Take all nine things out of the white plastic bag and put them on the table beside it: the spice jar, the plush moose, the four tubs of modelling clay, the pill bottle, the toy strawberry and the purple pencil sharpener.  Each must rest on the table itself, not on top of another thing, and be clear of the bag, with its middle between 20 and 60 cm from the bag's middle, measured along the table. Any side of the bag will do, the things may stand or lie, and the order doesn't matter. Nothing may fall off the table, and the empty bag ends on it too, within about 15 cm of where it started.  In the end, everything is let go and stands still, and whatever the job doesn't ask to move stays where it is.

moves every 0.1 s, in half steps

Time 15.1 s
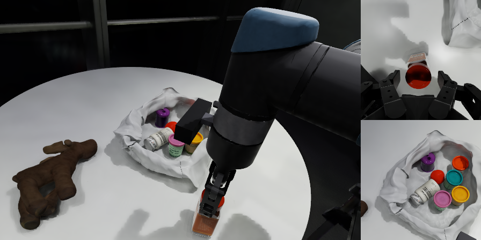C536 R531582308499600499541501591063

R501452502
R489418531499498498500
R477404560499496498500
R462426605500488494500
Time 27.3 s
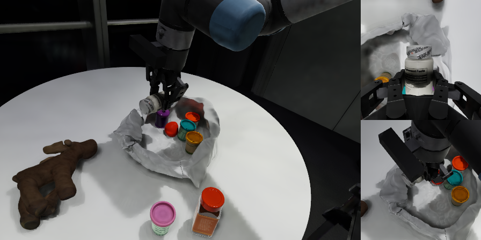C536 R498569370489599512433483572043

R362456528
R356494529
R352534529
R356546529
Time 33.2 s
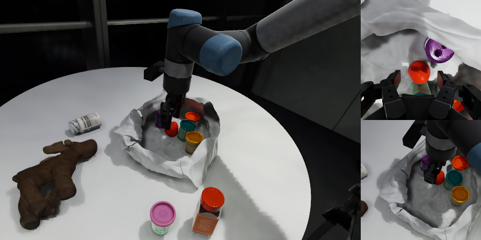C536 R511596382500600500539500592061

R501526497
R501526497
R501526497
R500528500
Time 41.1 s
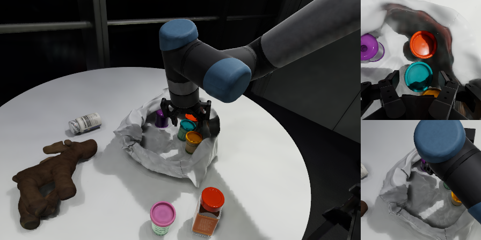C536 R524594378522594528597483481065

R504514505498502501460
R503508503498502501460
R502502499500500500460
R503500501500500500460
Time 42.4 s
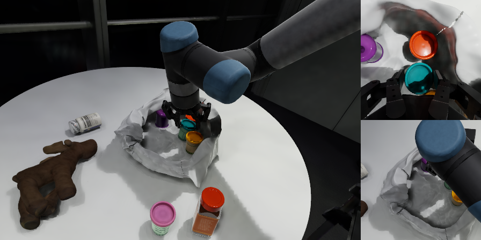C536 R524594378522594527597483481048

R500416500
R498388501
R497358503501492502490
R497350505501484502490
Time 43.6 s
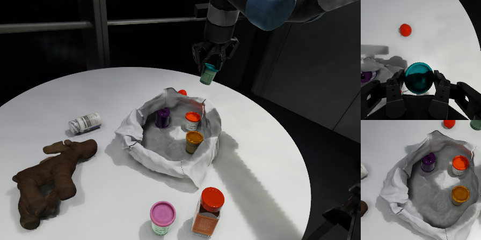C536 R538560410506594534593483532048

R546584609502462499490
R541598602500466500490
R531616578500476500490
R524624562500484500490
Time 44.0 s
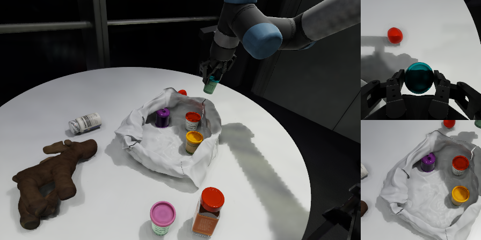C536 R545579427499594534585483549048

R515608533
R508588518
R502550506
R501534504
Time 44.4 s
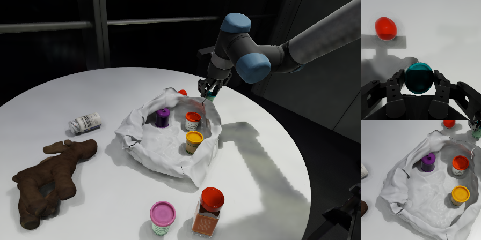C536 R546594430498594534584483551048

R501510502501500502528
R501506502501500502528
R501500502500500500528
R501500504500502500521
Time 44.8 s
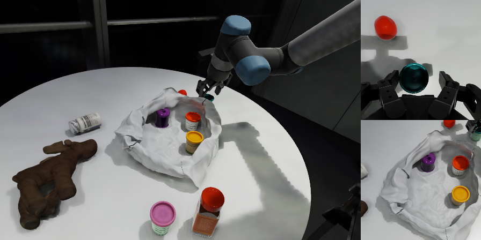C536 R546595430498594534585483551071

R501500502500500500509
hold
hold
hold
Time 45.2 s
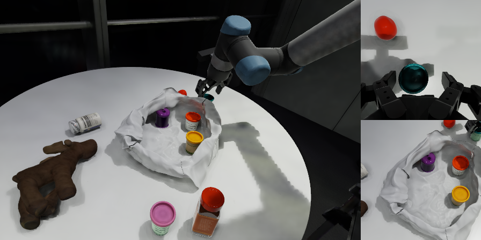C536 R546595430498594534584483551075

hold
R502478493
R501458483
R496420461499498498500
R488400443497496497500
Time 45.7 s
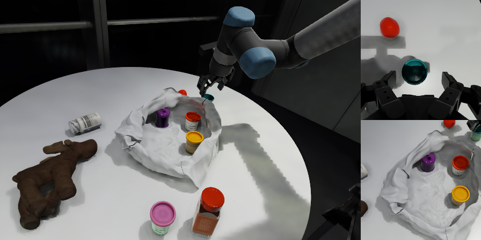C536 R546587426498594534584483551075

R470392419488484489500
R457402405479474481500
R441422389468462472496
R434436385464456467500
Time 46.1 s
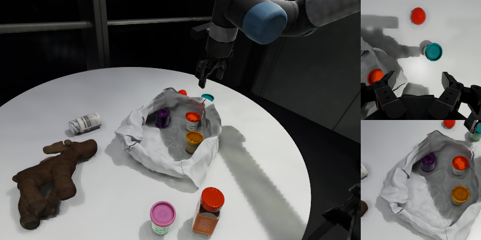C536 R539571409506598520572482567073

R426454381461452464494
R422464380461450464500
R423482378459450465500
R425496377459452465500
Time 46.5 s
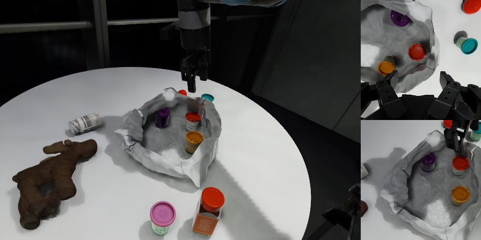C536 R526566387525597499545489589069

R444530379465458469500
R460556383471462474500
R495590413482476485500
R519606441491486490500
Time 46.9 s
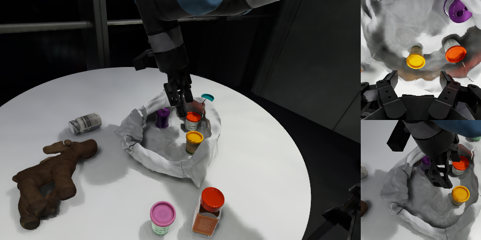C536 R521577369540591490525499597069

R533596473
R528572483
R515536493
R507516496
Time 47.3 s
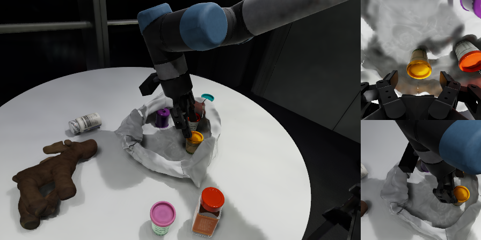C536 R525588366541591490524500597069

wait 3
R502506499
R501510497
R503514497
R506516498
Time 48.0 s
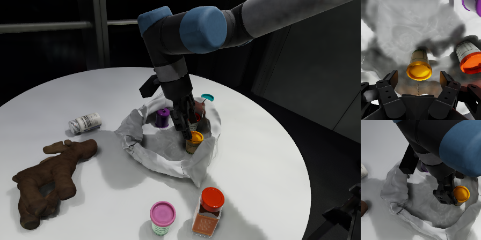C536 R525589366541591490524500597069

R508518498
R508518498
R508518498
R508518498
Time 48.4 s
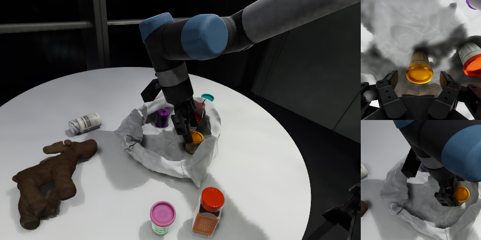C536 R526592365541591490524500597069

R508518498
R510518497
R510518499
R510518499
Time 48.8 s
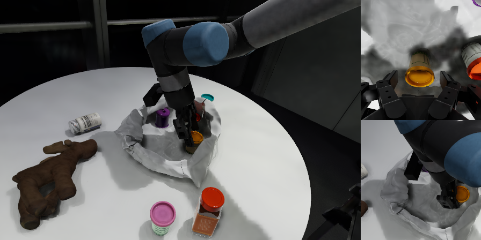C536 R528595365541591490524500597069

R506512500500500500460
R504506499500500500460
R502502499500500500460
R502502499500502500460
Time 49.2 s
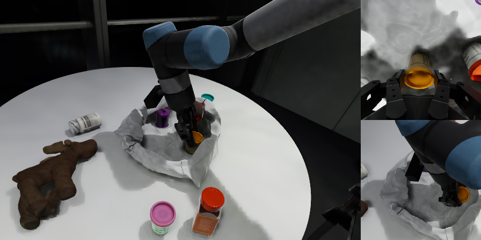C536 R528596365541591491524499597048

R502502499500502500460
R502502499500500500460
R502502499498500501460
hold
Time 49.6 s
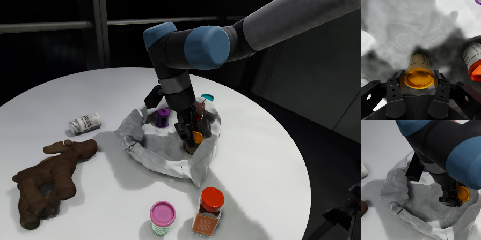C536 R528596365541591490524500597048

hold
hold
hold
R500478500
R500456500502500499490
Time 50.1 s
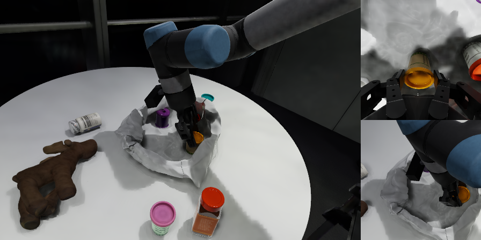C536 R529595365541591490524500597048

R498408501
R498376501
R498346501501496502490
R500338500501490502490
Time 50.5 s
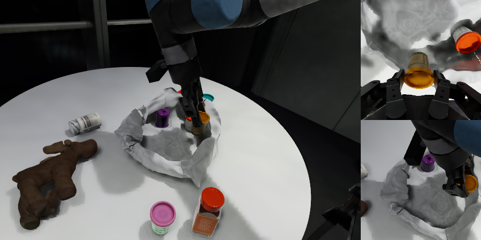C536 R529574365542590490523500597048

R527348487503484501490
R557362473503482501490
R600428451503480501490
R621478444501478502490
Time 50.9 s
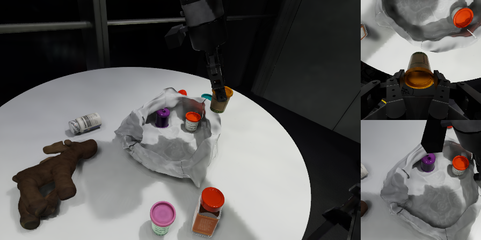C536 R541556359542591495512500599048

R634538438500478500490
R627554443503478501490
R613582447503480501490
R602594452503482501490
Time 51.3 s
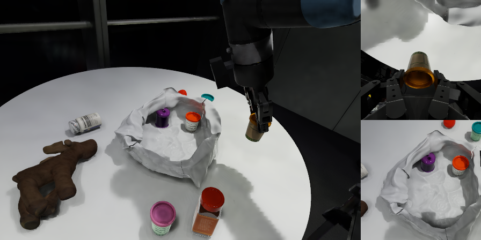C536 R563568348542591501499499600048

R579616466500486500490
R565628473500490500490
R536618486
R518598492
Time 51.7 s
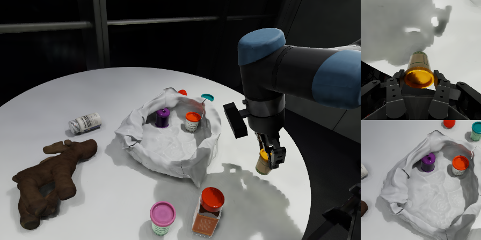C536 R574589344542591503493500600048

R503560501
R502538499
R501512502500500500522
R500504500500500500522
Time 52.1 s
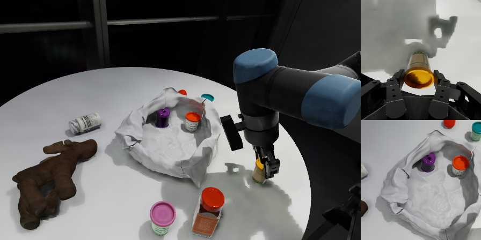C536 R574596343542591503493500600050

R501498502500500500522
R499498503502500499516
hold
hold
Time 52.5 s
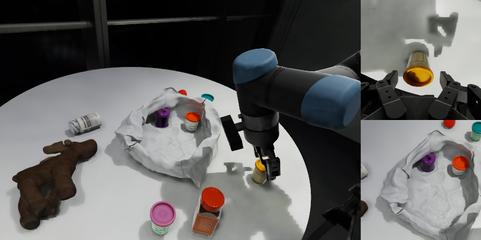C536 R574596344543590504493499600069

hold
hold
R489476499
R479454498
R448418508503498501500
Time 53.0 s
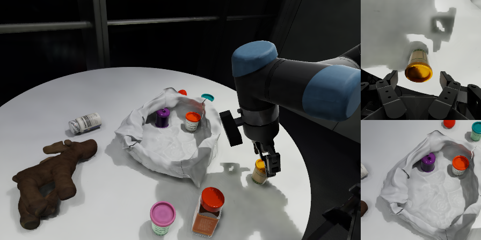C536 R572591343543590504493499600069

R425400520503496501500
R399400545507488502500
R389416561509484501500
R381440580511478503500
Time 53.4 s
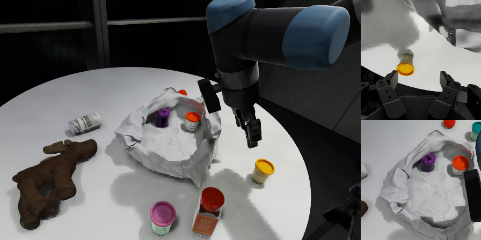C536 R554575352541591510486495599069

R381454587511478503500
R381472595514476504500
R382482597514476504500
R390506602511476503500
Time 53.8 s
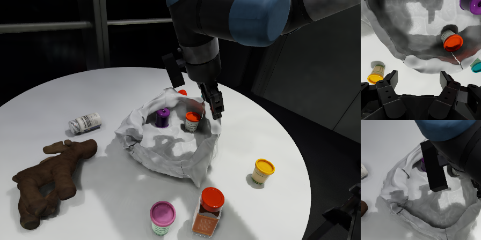C536 R533569369537590523472487595069

R398524608509478501500
R439566599506486500500
R476596588504492501500
R509598556
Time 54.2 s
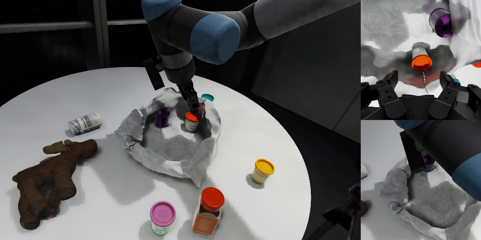C536 R523581386534589530464483592069

R518578536
R514540512
R508520506
R503504501
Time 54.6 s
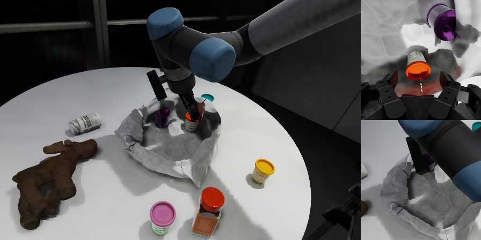C536 R525588389534589530464483592069

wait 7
R502504499500508500500
R504508499500518500500
R504514501500516500500
R505514503500508500500
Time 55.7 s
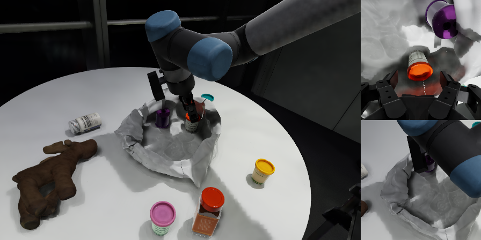C536 R526590389536589527471483594069

R506516504
R506514504
R506516504
R506516504
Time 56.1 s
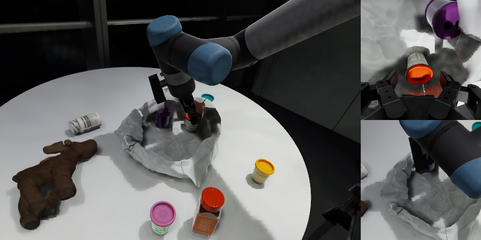C536 R527592390536589527471483594069

R508518504
R508518504
R508516504
R508516504
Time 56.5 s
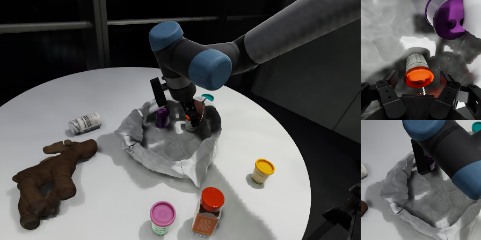C536 R528595391536589527471483594069

R504512501500500500460
R504508499500500500460
R501502497500500500460
R501500497500500500460
